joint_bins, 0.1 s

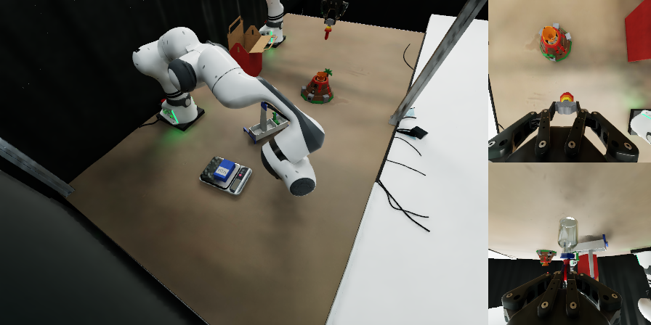R joints -16 66 -1 -53 43 67 39, 607 -504 133, -46 78 -42, -86 -51 -1, 7. L joints -18 -3 -11 -121 0 119 61, 469 267 299, 0 0 -100, -100 -1 0, 49. Camera 811 -1087 771, -37 48 -80, 84 54 -6

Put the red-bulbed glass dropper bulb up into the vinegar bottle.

128 128 128 128 128 128 128 114 128 128 128 128 128 128 128 24
